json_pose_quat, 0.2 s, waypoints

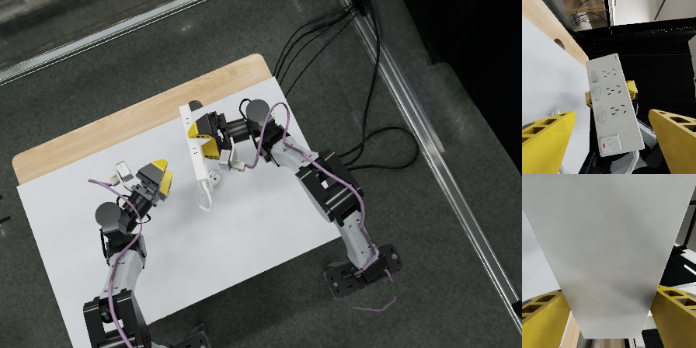R 471 -12 155, 15 99 -3, 24 -1 97, 86. L 436 84 170, 51 -85 -10, 3 -10 99, 94. Camera 125 -34 1295, 18 -8 -98, -42 -91 0
{"right": {"position": [0.471, -0.012, 0.155], "rotation": [0.031, -0.140, -0.702, -0.697], "gripper": 0.086}, "left": {"position": [0.436, 0.084, 0.170], "rotation": [0.645, 0.716, 0.190, 0.186], "gripper": 0.094}}

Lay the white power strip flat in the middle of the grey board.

{"right": {"position": [0.473, -0.011, 0.175], "rotation": [0.008, -0.069, -0.704, -0.706], "gripper": 0.045}, "left": {"position": [0.437, 0.072, 0.179], "rotation": [0.670, 0.703, 0.168, 0.173]}}
